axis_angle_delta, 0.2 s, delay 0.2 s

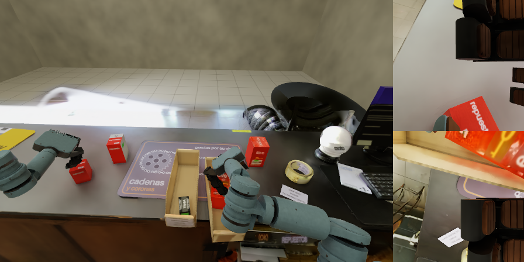R 462 -130 110, -38 -45 -81, -91 32 25, 140, tips -78 -44 123, -123 -200 96, -99 -215 89, -14 -81 62, 5 -92 53. L 557 532 138, -16 44 -88, 85 51 10, 81, tips -76 66 113, -90 157 115, -68 172 112, -12 83 61, 8 92 53. Base. Camera 53 -1 646, 81 0 -59, 0 -100 0

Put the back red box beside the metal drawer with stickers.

right position: -1.4 0.4 -1.6; rotation: 0.29 -0.95 -0.11 2.9; gripper: 14.3; thumb: 0.0 0.0 0.0; index: -0.2 -0.3 -0.3; ring: 0.0 0.0 0.0; little: 0.0 0.0 0.0
left position: 0.0 0.0 0.0; rotation: -0.33 0.74 -0.58 0.1; gripper: 8.4; thumb: 0.0 0.1 0.0; index: 0.0 -0.1 0.0; middle: 0.0 -0.1 0.0; ring: 0.0 0.0 0.0; little: 0.0 0.0 0.0
base: 0.0 0.0 0.0
